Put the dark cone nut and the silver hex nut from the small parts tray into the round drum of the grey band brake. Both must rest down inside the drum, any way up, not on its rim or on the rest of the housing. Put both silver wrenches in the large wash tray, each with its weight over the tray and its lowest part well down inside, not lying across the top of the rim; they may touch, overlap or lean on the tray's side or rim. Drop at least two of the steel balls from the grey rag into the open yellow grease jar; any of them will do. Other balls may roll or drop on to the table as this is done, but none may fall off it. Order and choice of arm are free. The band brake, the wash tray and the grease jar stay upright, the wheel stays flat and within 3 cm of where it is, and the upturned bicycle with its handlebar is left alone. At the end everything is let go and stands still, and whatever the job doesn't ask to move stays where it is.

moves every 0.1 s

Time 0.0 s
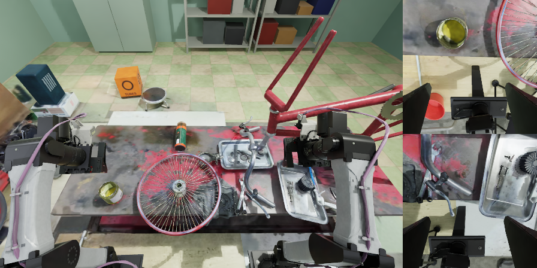C549 R586644332499587549600501501087 L403641327500587549600499502087

R494503501
R489506502501499500500
R475514506502497501489
R464516507505496501489
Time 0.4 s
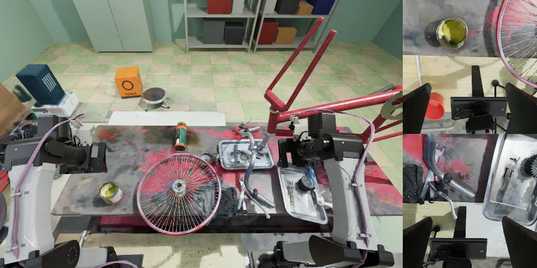C549 R581649334497588548600501505079 L403641327500587549600499502087

R451521507506496502481
R444524508507496503487
R443529513507497503480
R444532518506498503487
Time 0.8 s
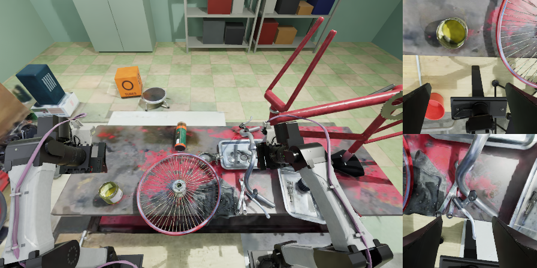C549 R563658339490584553599502515058 L403641327500587549600499502087

R449532527505498502484
R453534534504498502491
R459539543503498501490
R462541547502497500494
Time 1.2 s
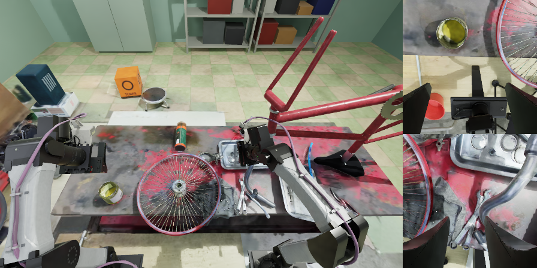C549 R546670351484580558598504521041 L403641327500587549600499502087

R469535549502497499493
R474530548502496499500
R478517545504496500495
R480504543507496501500
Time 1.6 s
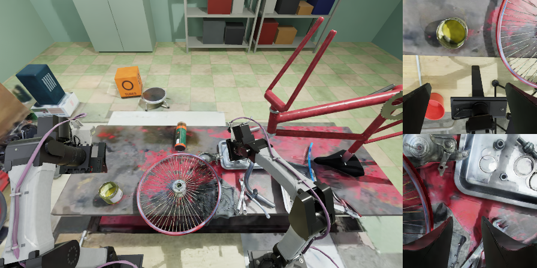C549 R537686367484581556597503524032 L403641327500587549600499502087

R484496533506496502500
R487495525505496502500
R491492517505497502500
R492490512504498502500
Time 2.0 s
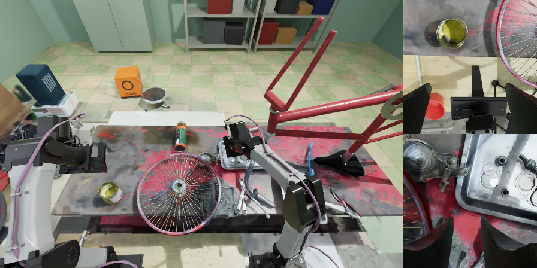C549 R535688373483580558597502525031 L403641327500587549600499502087

R494489509504498502500
R494489509504498502500
R494490508504498501500
R494490508504498501500
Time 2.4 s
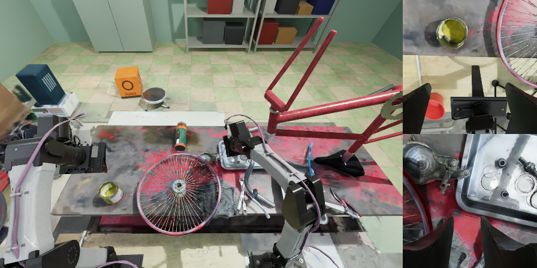C549 R535687374483579559597502526031 L403641327500587549600499502087

R495491507503498501500
R497495504
R498498502
hold
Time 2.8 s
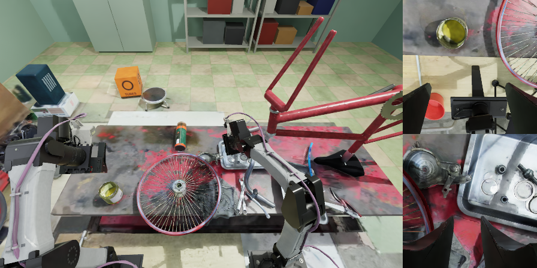C549 R534685375481578560596502527031 L403641327500587549600499502087

hold
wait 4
R498503505499500500500
R497507510498499499500
R493517522495498498500
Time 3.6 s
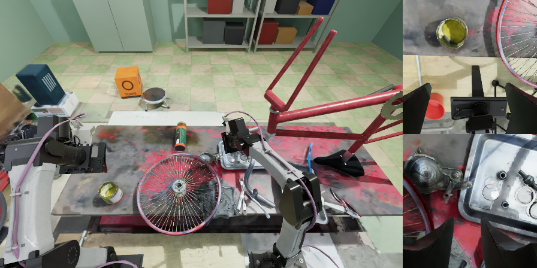C549 R532685378481578560596502528031 L403641327500587549600499502087

R491527530493497496500
R488537541490495495505
R489542546489494494506
R499544542490495495505
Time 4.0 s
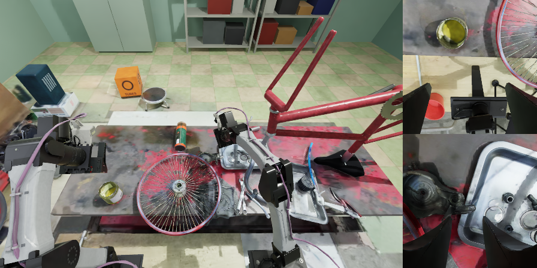C549 R527695390482584551595501532036 L403641327500587549600499502087

R509545533491496496500
R521540519491498497500
R526536511492499498500
R528528503493500498500
